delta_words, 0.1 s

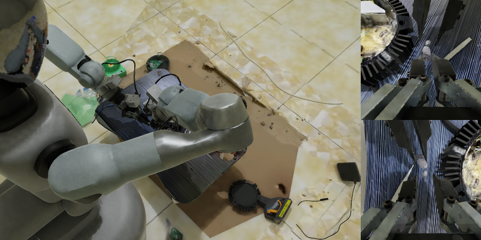R -98 1116 699, -27 93 27, 69 -1 73, 19. L -122 1120 712, 68 67 -30, -40 0 -92, 9. Camera 1187, 0 84 55, 100 0 0

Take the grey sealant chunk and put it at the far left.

R right 15 up 13 near 3 cw 2 tipright 1 open 1 L right 0 close 9
